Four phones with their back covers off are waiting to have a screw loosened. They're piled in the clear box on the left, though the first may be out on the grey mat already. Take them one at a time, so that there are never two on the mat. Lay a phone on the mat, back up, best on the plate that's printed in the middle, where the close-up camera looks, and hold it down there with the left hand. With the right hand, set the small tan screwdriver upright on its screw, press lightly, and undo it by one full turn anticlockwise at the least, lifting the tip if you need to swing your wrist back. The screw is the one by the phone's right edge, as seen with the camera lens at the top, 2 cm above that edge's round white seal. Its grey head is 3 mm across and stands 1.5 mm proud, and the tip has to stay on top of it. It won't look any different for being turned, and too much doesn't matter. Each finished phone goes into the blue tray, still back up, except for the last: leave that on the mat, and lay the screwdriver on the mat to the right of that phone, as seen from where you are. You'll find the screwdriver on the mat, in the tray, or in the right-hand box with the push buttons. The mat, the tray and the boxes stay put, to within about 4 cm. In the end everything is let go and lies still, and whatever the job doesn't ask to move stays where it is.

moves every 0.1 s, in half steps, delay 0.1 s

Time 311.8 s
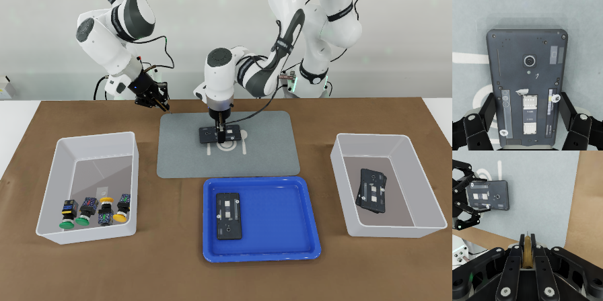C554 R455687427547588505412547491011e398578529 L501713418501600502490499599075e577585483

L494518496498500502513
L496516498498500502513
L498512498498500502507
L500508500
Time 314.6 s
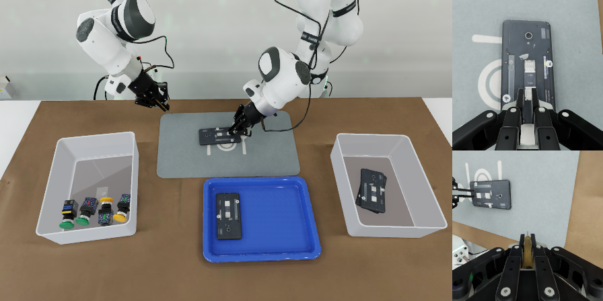C554 R455687427547588505412547491011e398578529 L511708418444583504492490599008e590579492

L486504503501502512500
L484504501501504510500
L484506501499504510500
L484506499499502510500
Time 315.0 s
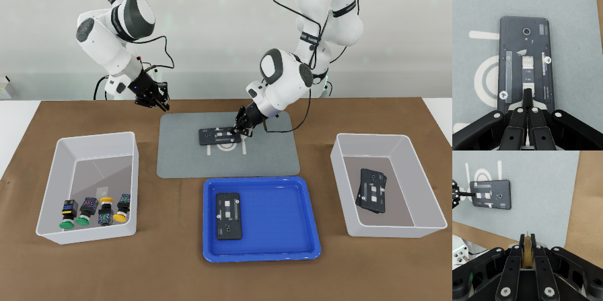C554 R455687427547588505412547491011e398578529 L511710419442582504492489599000e590579492

L482504499499502510500
L484508499501502508500
L484508499501502508500
L484508499501502508500
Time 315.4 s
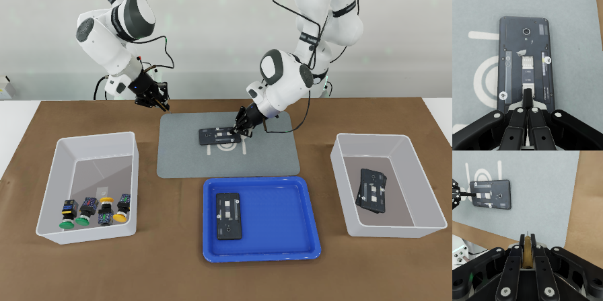C554 R455687427547588505412547491011e398578529 L511710419441581504492490599000e590579491

L484508499501502508500
L484508499501502508500
L484508499501502508500
L484508499501502508500
L486508499502504506500
L488508499
L488508499
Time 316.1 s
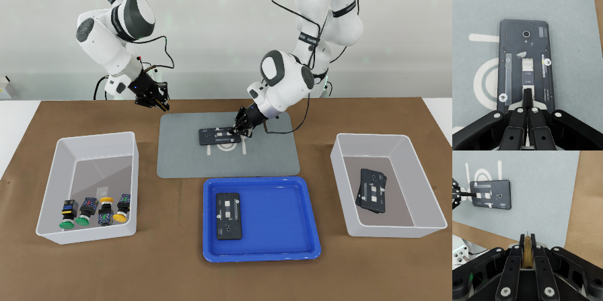C554 R455687427547588505412547491011e398578529 L511710419439579504493489599000e590579491

L490508499
L492508499
L494508500
L496508502
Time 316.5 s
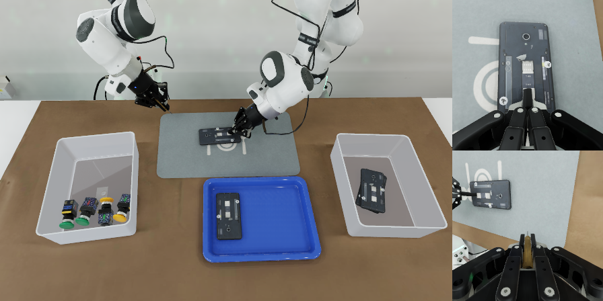C554 R455687427547588505412547491011e398578528 L510710419439579505494489599000e590580490

L496508502
L496508502
L496508502
L496508502
L496508502
L496508502
L496508502
L496508502
R502502500e500500498 L496508502
R502502500502502502490e500498496 L496508502
R504502498504504504490e502498494 L496508502
R504504498508508507490e503496490 L496508502
R506506496509512509490e503496484 L496508502
R506508494511516511490e503494480 L496508502
R506510494513518513490e506494476 L496508502
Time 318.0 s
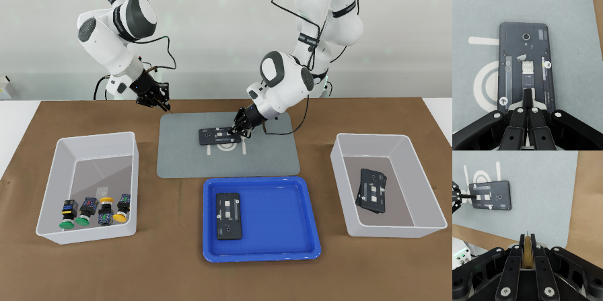C554 R456688427546589505411546498011e399577528 L510710419439579505494489599000e590580490

R510510495515522515490e506492472 L496508502
R512512495517524517490e506492468 L496508502
R515512493517526519490e507492464 L496508502
R519512493517528519490e507492460 L496508502
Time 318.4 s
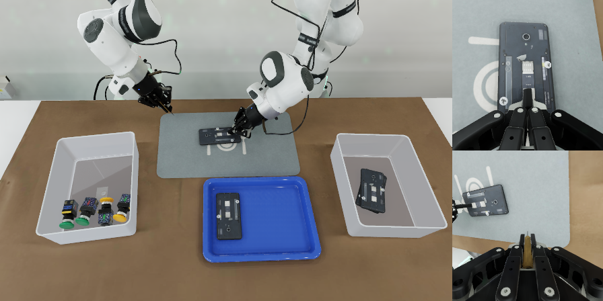C554 R457689427541591507409539513011e400577525 L510710419439579505494489599000e590580490

R521514492516530521490e507490458 L496508502
R523514492516532521490e509492457 L496508502
R525516490516536523490e509492455 L496508502
R529516490516538523490e512492453 L496508502
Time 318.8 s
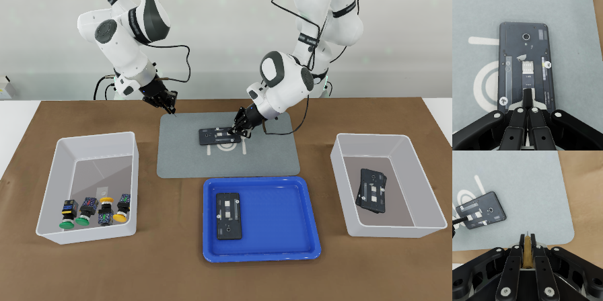C554 R460690426533594508410529532011e401576520 L510710419439579505494489599000e590580490

R531516488514540523490e514492451 L496508502
R533516488514540523490e516494451 L496508502
R533516488512540523490e516494451 L496508502
R535516489510542523490e518496451 L496508502
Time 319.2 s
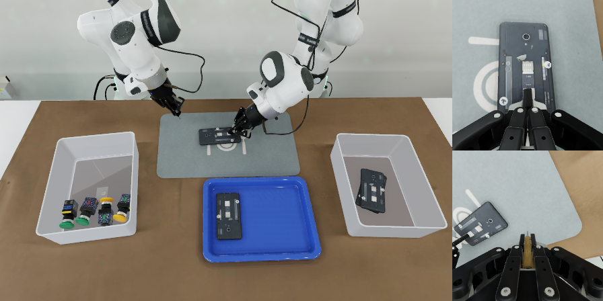C554 R465692425525596510416516552011e403575515 L510710419439579505494489599000e590580490

R537516489508544523490e518496451 L496508502
R541516489506544523490e518498451 L496508502
R543516489506544523490e520498451 L496508502
R543516489504544522490e520500451 L496508502
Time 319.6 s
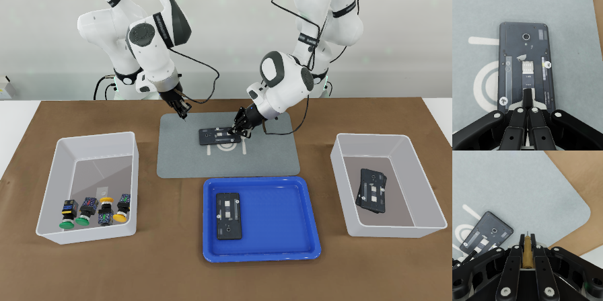C554 R470694424517598509430505571011e406575509 L510710419439579505494489599000e590580490

R545516489503544520490e522500453 L496508502
R545516489501544518490e522502453 L496508502
R547516491499542518490e521502455 L496508502
R545516493499542516490e521504457 L496508502
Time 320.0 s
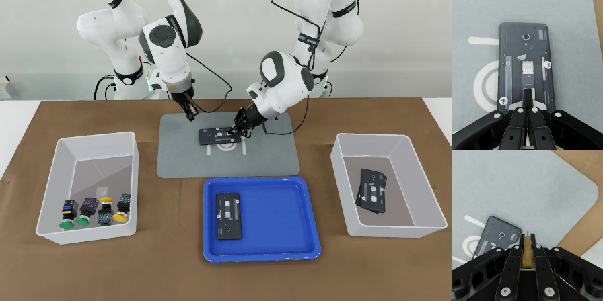C554 R477696424510599508448498586011e409575504 L510710419439579505494489599000e590580490

R547514493497540516490e521504459 L496508502
R545514493497538514490e521506461 L496508502
R545514493495536514490e521506463 L496508502
R542512495495536512490e521506465 L496508502
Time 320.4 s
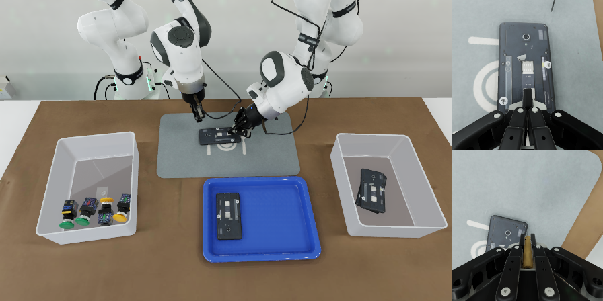C554 R484698424505600506467496594011e411575499 L510710419439579505494489599000e590580490

R542512495495534512490e520506467 L496508502
R540512495493530510490e518506471 L496508502
R536510495493528508490e518506473 L496508502
R532510496493524508490e516506477 L496508502
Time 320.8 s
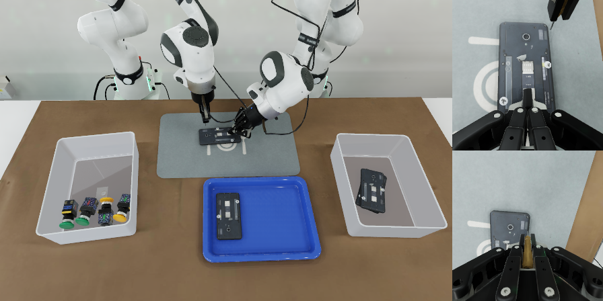C554 R490700424502600504484496599011e414576495 L510710419439579505494489599000e590580490

R528508496493522508490e514506479 L496508502
R524506496494518506490e513506481 L496508502
R522506496494516506490e511504485 L496508502
R516506495496512504490e509504487 L496508502
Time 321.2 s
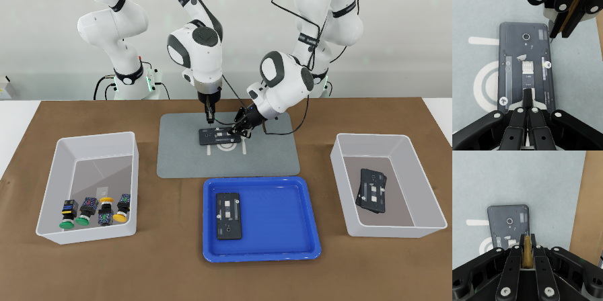C554 R494701425501600503495497600011e416577493 L510710419439579505494489599000e590580490

R510504495496508504490e507502490 L496508502
R506502494496504504490e505502492 L496508502
R503502492496502504490 L496508502
R502500494496500504490 L496508502
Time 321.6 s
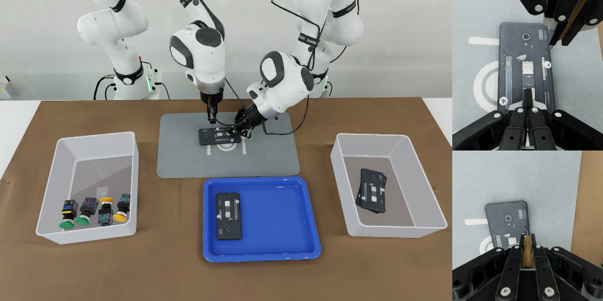C554 R495701425501600503499497600011e416577492 L510710419439579505494489599000e590580490

R500500494496498504490 L496508502
R500500494496498504490 L496508502
R500502496 L496508502
L496508502
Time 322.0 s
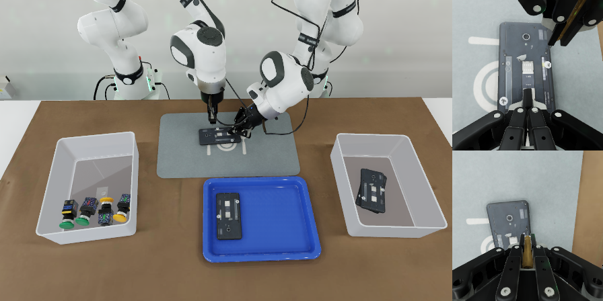C554 R495701425500600502498498600011e416577492 L510710419439579505494489599000e590580490

L496508502
R498500496 L496508502
R498500496 L496508502
L496508502
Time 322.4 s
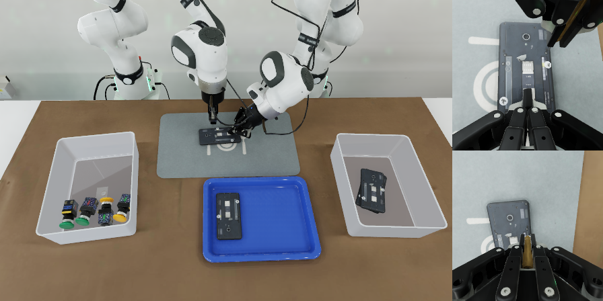C554 R495701424499600501498499600011e417577491 L510710419439579505494489599000e590580490

L496508502
L496508502
L496508502
L496506502
R500504500 L496502502
R500504500
R500506500
R498508500
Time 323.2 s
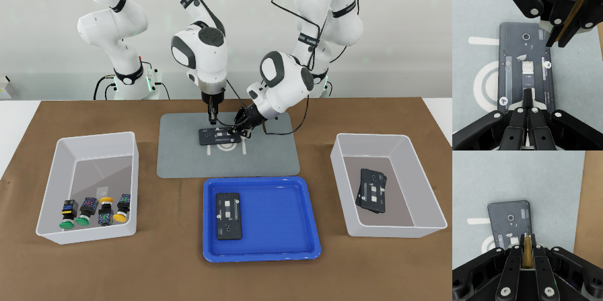C554 R495702424499600501498499600011e417577491 L510710419439579505494489599000e590580490

R498508500
R498506502
R498504502
hold
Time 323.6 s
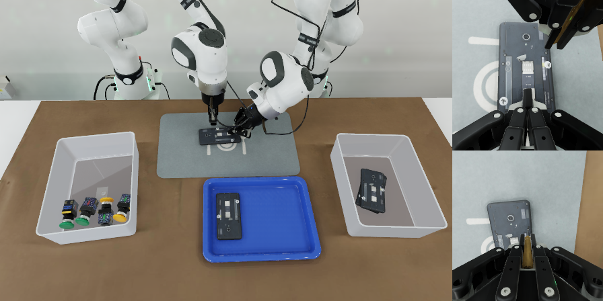C554 R495703424499600501498499600011e417577491 L510710419439579505494489599000e590580490

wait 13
R500500500
hold
hold
hold
hold
R500502500
hold
hold
hold
hold
hold
R500502500
hold
hold
hold
hold
hold
R500502500 L498506502
R500504500 L498508502
R498504502 L498508500
R498504502 L498508502
R498504504 L498508502
R496506504 L498508500
R496506504 L498508500
R496506506 L498508502
R496506506 L498508502
R496506506 L498508502
R496506506 L498508502
R496506506 L498508502
R496506506 L498508502
R496506506 L498508502
R496506506 L498508502
R496506506 L498508502
R496506506 L498508502
R496506506 L498508502
R496506506 L498508500
R494506506 L498508502
R496506506 L498508502
R494506506500454500490 L498508502
R491506507500408500490 L498508502
